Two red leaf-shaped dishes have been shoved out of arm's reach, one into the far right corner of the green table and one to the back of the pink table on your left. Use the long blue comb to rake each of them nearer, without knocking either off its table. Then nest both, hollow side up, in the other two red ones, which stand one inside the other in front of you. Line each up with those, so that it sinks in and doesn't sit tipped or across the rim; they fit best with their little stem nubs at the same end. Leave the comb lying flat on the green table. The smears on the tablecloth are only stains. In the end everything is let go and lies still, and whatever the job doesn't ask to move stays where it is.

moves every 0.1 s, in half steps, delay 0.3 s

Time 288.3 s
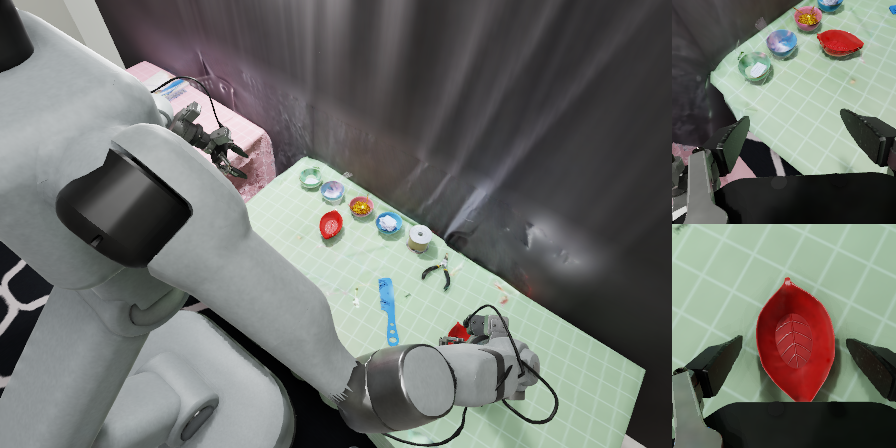C552 R583749347504590543599500489099e516624284 L434711473567574507511500401085e324589447

R500500500500500500460
R500500500500500500460
R500500500500500500477
R500500500500500500478
R500500500500500500478
R500500500500500500478
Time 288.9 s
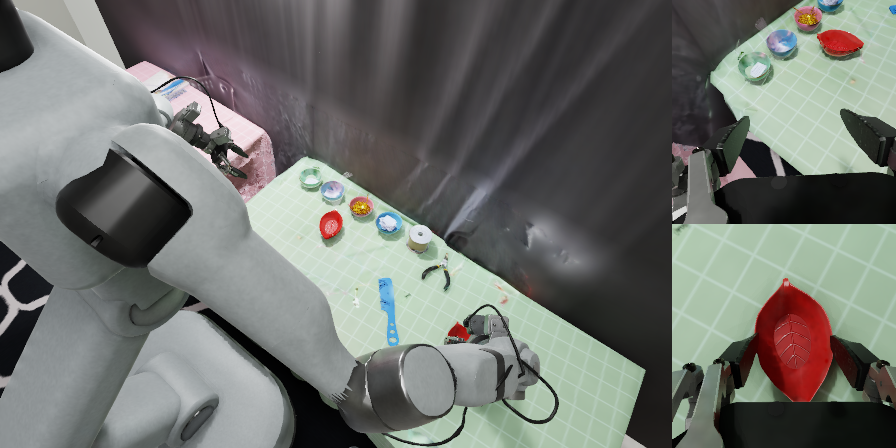C552 R583749347504590543599500489071e516624284 L434711473567574507511500401085e324589447

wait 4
R498484501
R497466499
R492448502502506499490
R482440505502510499490
R456444508500514500490
R443450513502518499490
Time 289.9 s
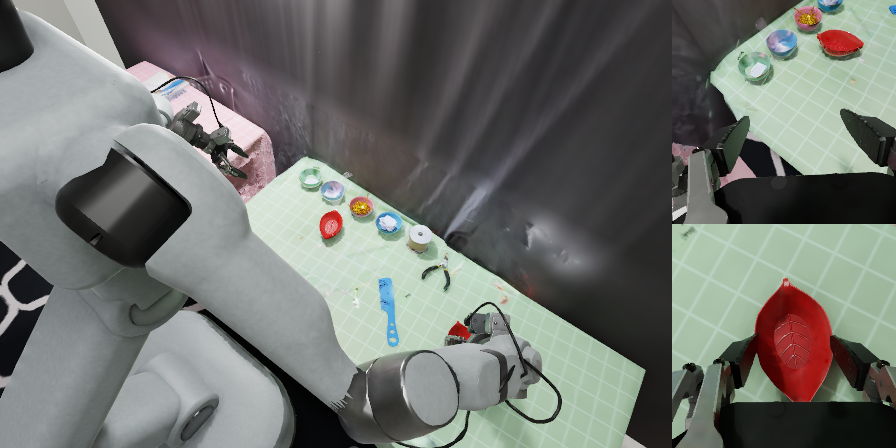C552 R583743346506590543599500486071e515621278 L434711473567574507511500401085e324589447

R423466514503522501490
R417480511501526502490
R414492510501528502490
R418498512501528502490
R418502517502526504490
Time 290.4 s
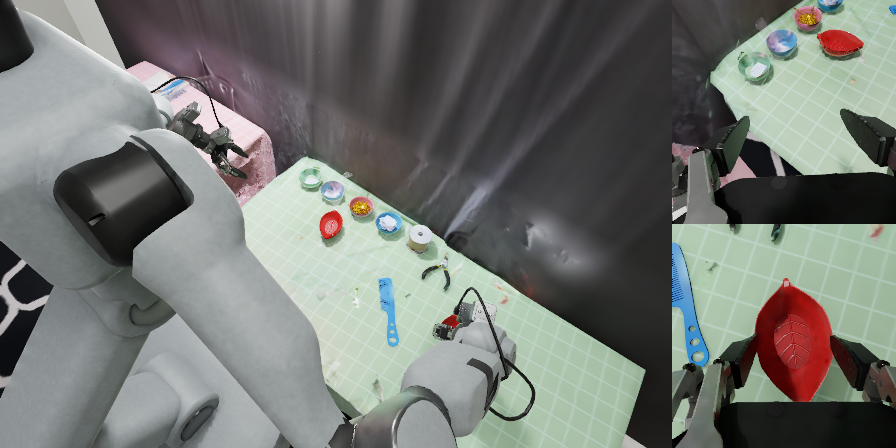C552 R571734347515590541594499466071e509614262 L434711473567574507511500401085e324589447

R423500521503526501490
R426498527503524501490
R422498533503522501490e464522492
R433496541503518501490e476520502
R432496546501514502490
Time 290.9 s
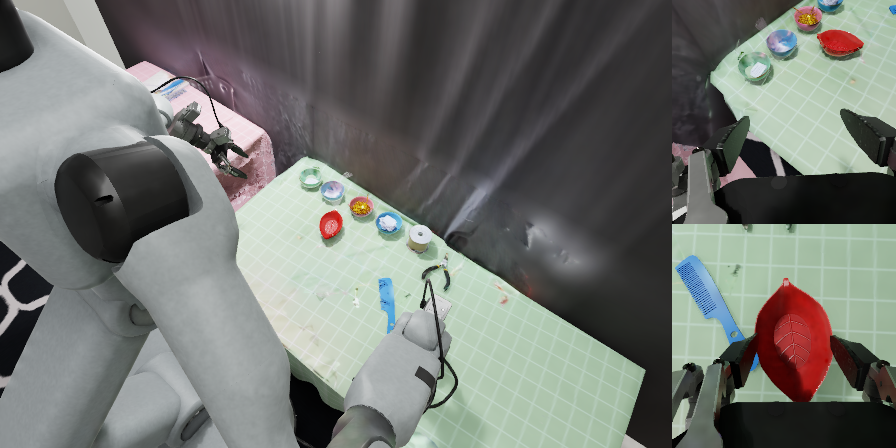C552 R553735349525590536583500444071e497618255 L434711473567574507511500401085e324589447

R436496550501512502490
R441492559503510501490
R448492560503508501490e498526526
R450492563503508501490e509522529
R457490564
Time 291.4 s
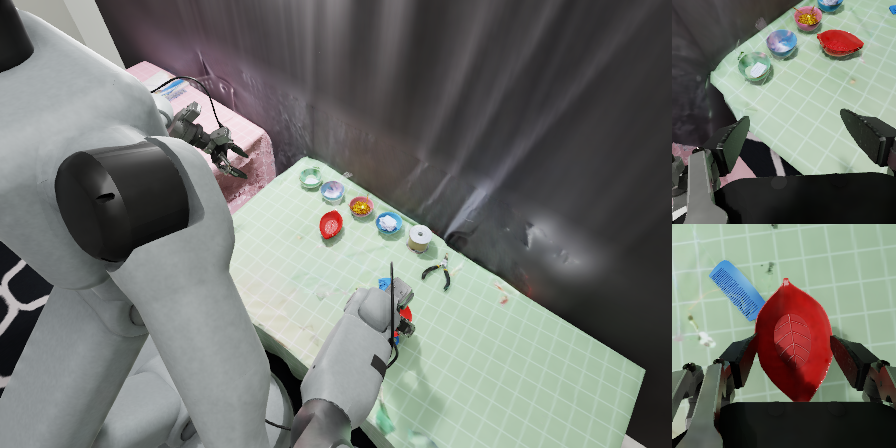C552 R538735359530590532574499432071e489626257 L434711473567574507511500401085e324589447

R452492567
R456492565
R457492564e519520540
R457492564500494500490e531512540
R457492564500490500490
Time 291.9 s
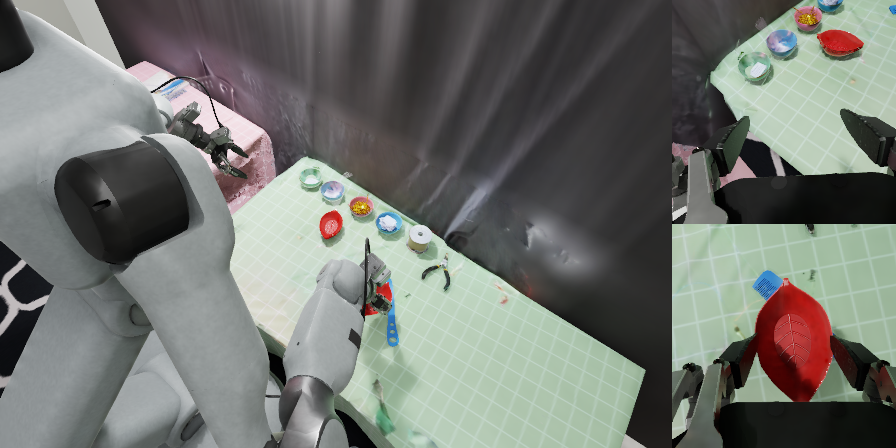C552 R527734374531590531571500430071e487634265 L434711473567574507511500401085e324589447

R455492563501492502490
R457494560500492500490
R459496559500490500490e530508543
R459496559500488500490e541504546
R463494558501486497490
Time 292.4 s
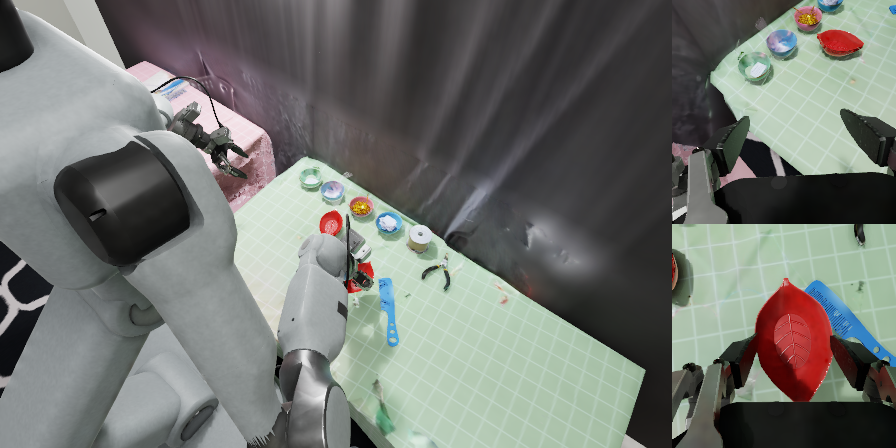C552 R516732389529590533575500434071e489639275 L434711473567574507511500401085e324589447

R457496560500486500490
R456498558500486500490e522508549
R461496558500486500490e531502554
R462496557499484498490
R461496555499486498490
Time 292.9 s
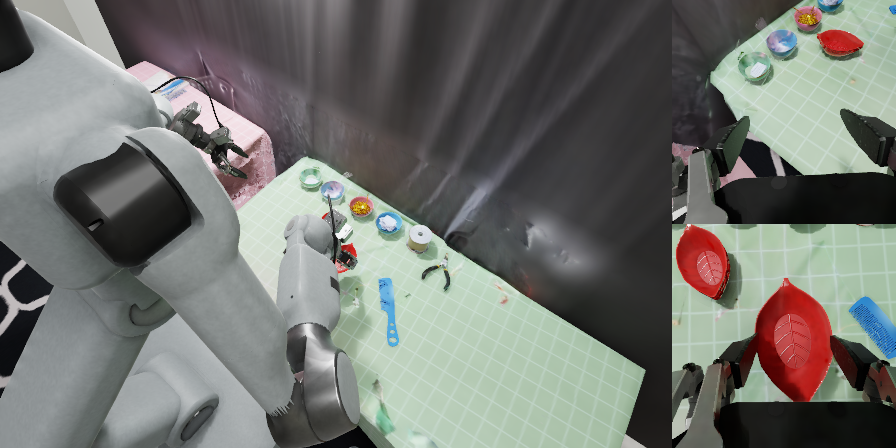C552 R505732404525590536582501442071e493642286 L434711473567574507511500401085e324589447

R475498534500492500490e527494538
R481498528500492500490e538486536
R487498527499490498490
R479498532500490500490
R481500524500492500490e523490531
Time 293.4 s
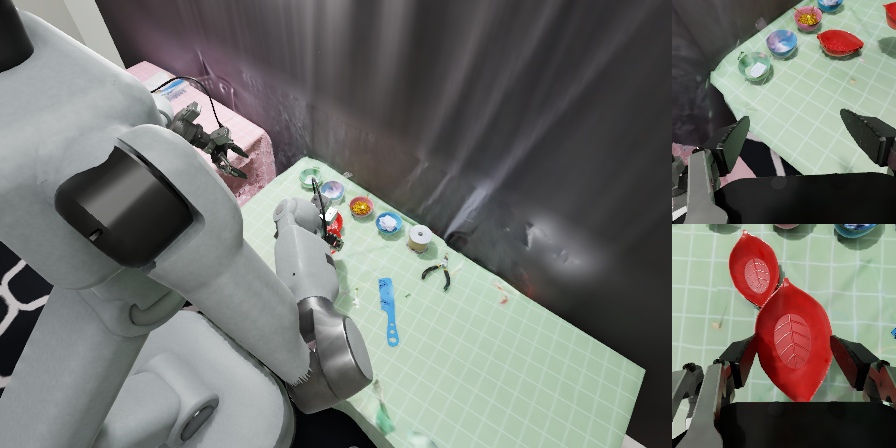C552 R497731414521590538587500451071e498643297 L434711473567574507511500401085e324589447

R487500518e531484531
R494498515499494498490
R493498513
R492500511500496500490
R491500512e525484525
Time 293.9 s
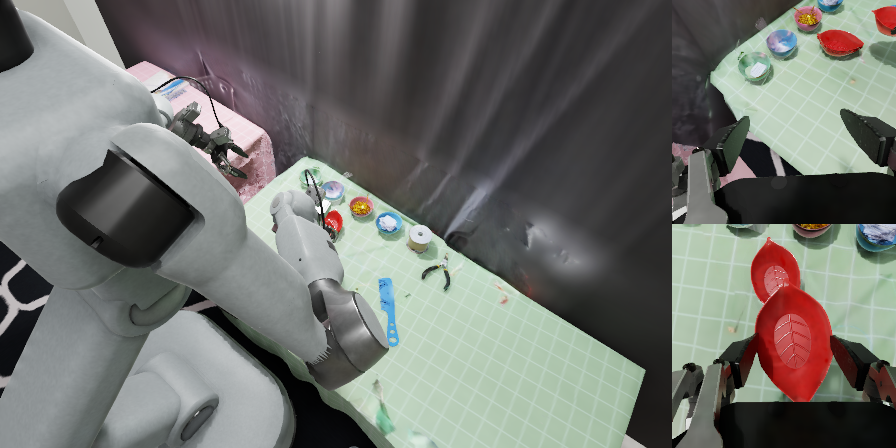C552 R492731421519590540590501457071e504640304 L434711473567574507511500401085e324589447

R492500511499496498490e531480529
R499498512
R500500504
hold
hold
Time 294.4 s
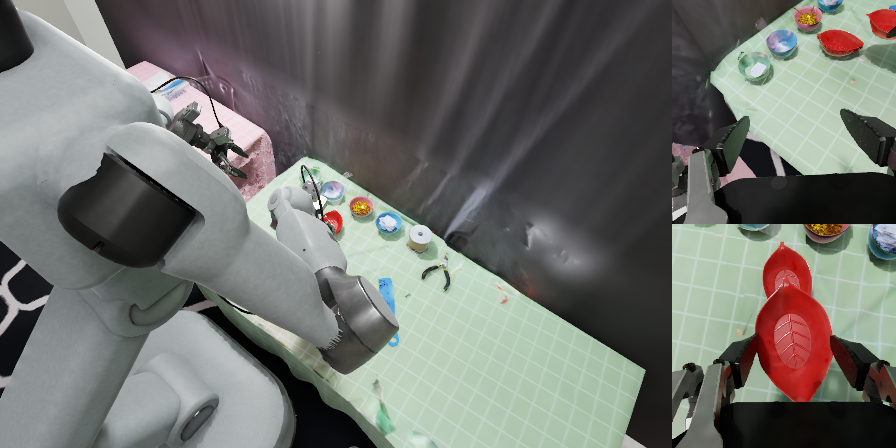C552 R490730424518590540591500459071e508638309 L434711473567574507511500401085e324589447

hold
R507500512
R512500526
R516500542
R521500548e519484551
R525502555e522480558
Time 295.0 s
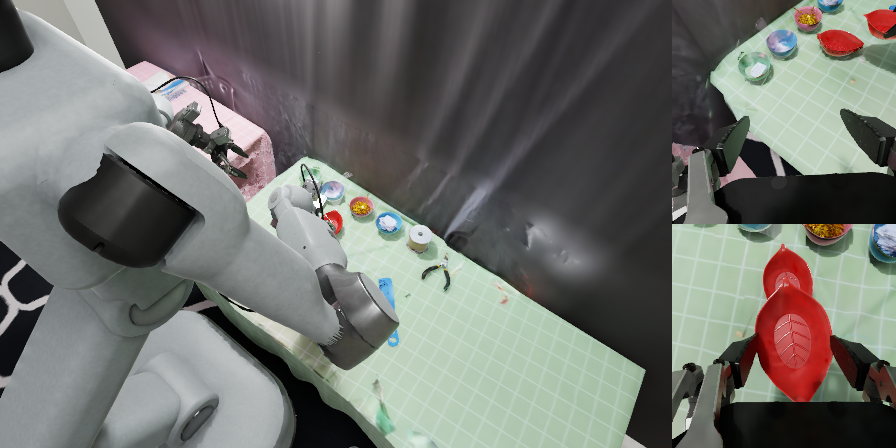C552 R491731426518590540591500459071e508638312 L434711473567574507511500401085e324589447

R531502561
R525512559500498500490
R525520550
R521516527
R510524510e508488527
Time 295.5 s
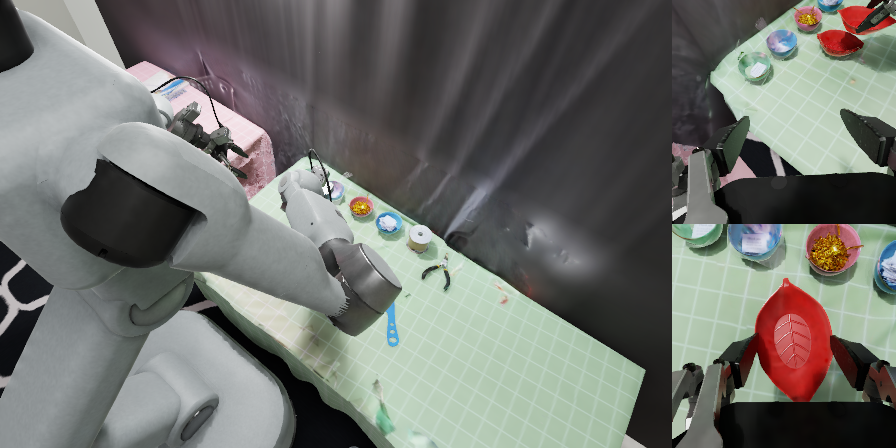C552 R495731440517590541592501460071e510636324 L434711473567574507511500401085e324589447

R502534504e508488523
R504534500
R504524498
R502520499
R500518500
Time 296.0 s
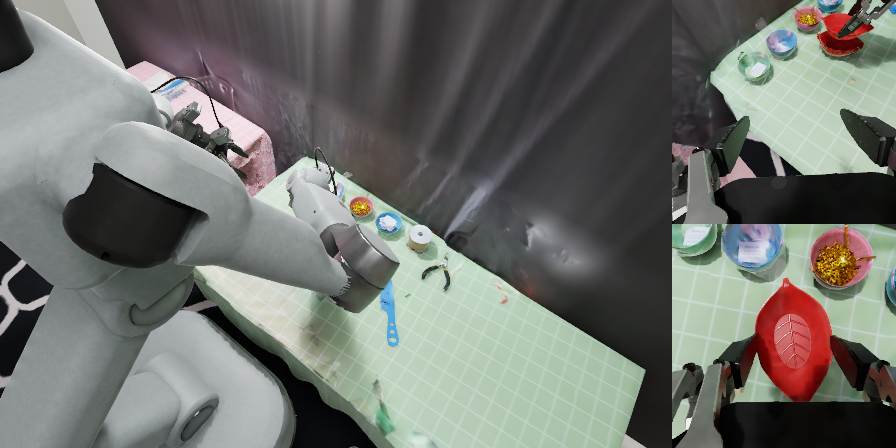C552 R498738444517590540592501460071e510635331 L434711473567574507511500401085e324589447

R499520498e502494512
R499518498e504494512
R500510500
R500510500
R500512500
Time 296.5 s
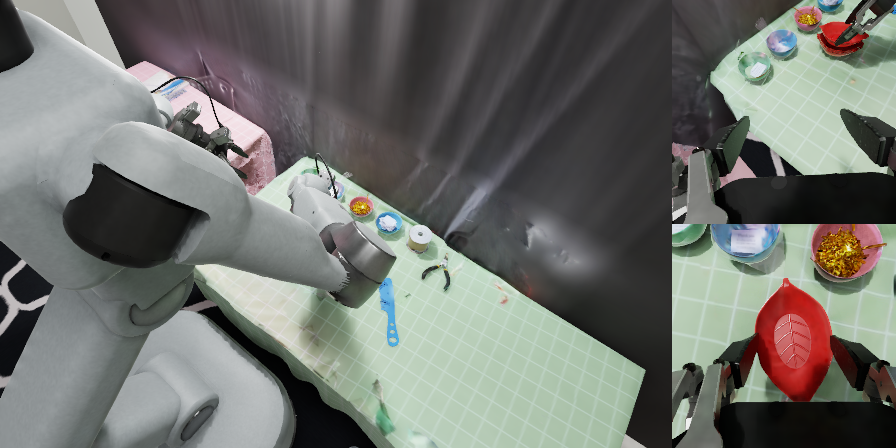C552 R498742444517590540592500460071e509635333 L434711473567574507511500401085e324589447

R500508500
R499504498
hold
hold
hold
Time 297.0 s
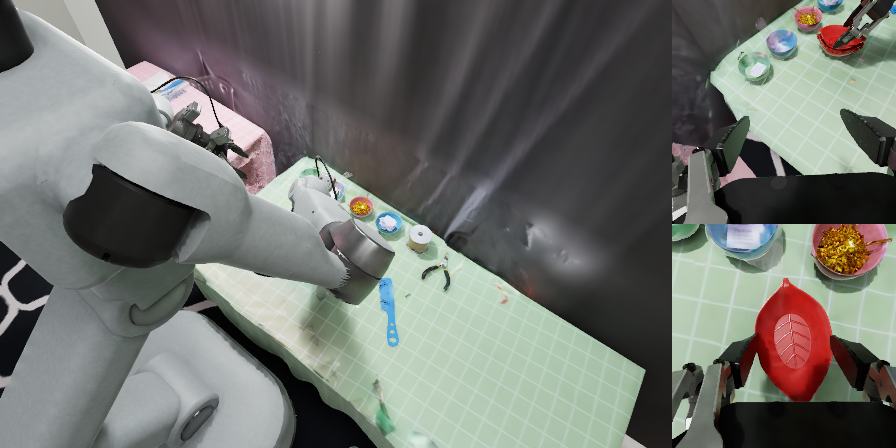C552 R498744444517590540592500460071e509634334 L434711473567574507511500401085e324589447

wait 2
R500500500500500500516
R500500500500500500516
R500500500500500500514
R500498500500500500505
R499484498
R499470498
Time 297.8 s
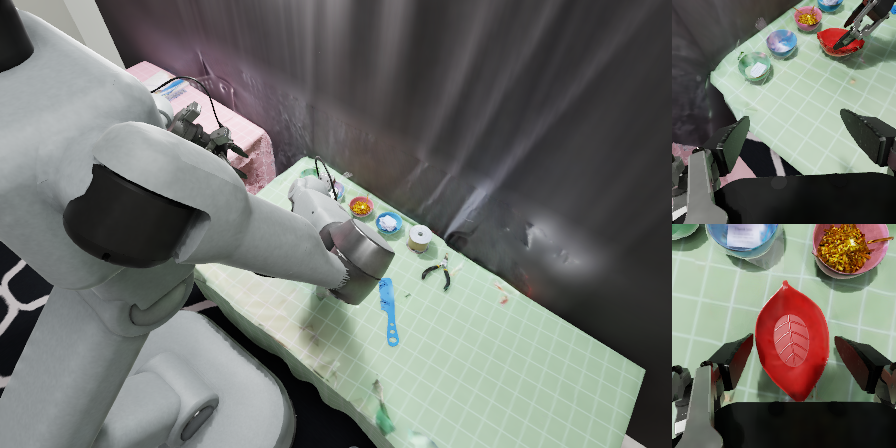C552 R498744444517590540592500460084e509634334 L434711473567574507511500401085e324589447

R498450496
R497438495e531476486
R492432489e535474481
R486430483
R480436472
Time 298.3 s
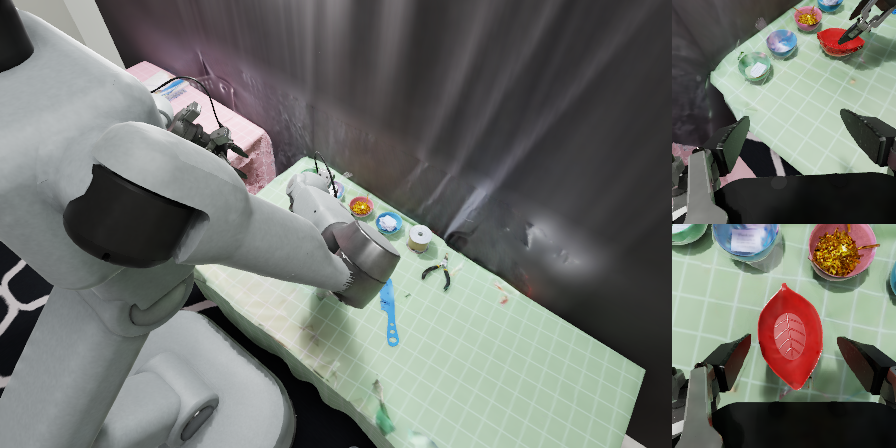C552 R498737442517590539591500459085e512633331 L434711473567574507511500401085e324589447

R478438468
R479450466
R477458467
R485476481e515484490
R493490495e512488501
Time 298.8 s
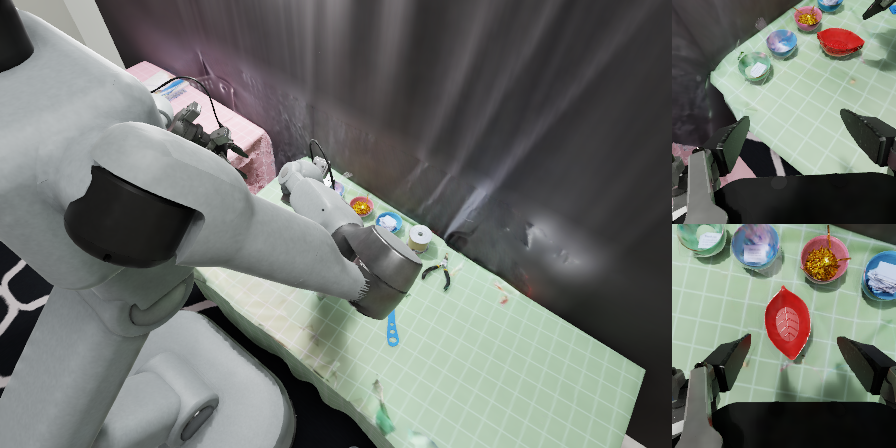C552 R495722435518590540592500460085e518628325 L434711473567574507511500401085e324589447

R503496501
hold
hold
hold
hold
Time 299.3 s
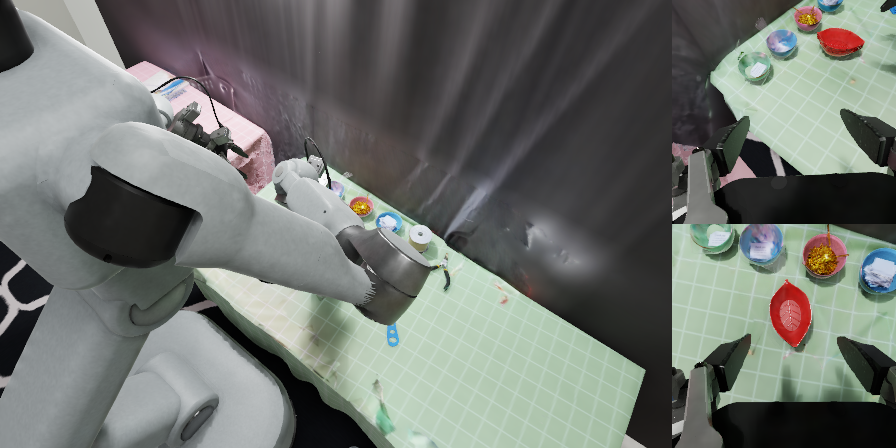C552 R493719432517590540592500460085e520627322 L434711473567574507511500401085e324589447

hold
hold
hold
hold
hold
